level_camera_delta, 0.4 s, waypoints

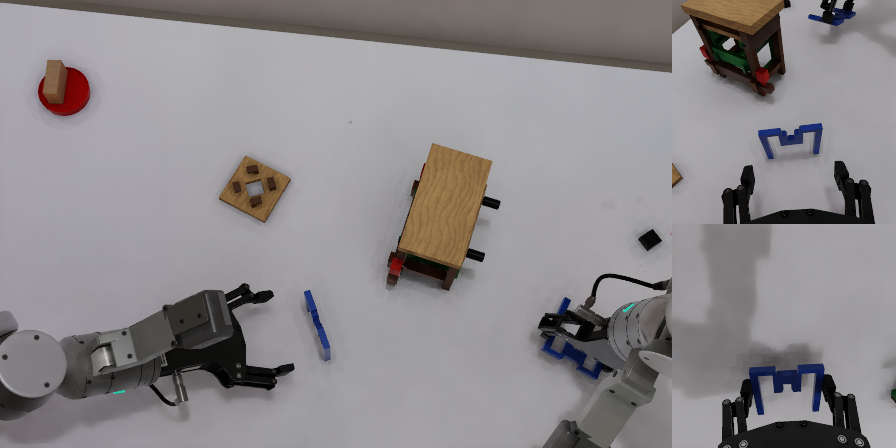R 259 948 201, -8 98 15, -87 -14 46, 65. L -66 926 211, 80 53 27, 29 4 -96, 72. Camera 993, 0 94 34, 100 0 0

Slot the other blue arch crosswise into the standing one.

R479472498501544547460 L485495528532533525501
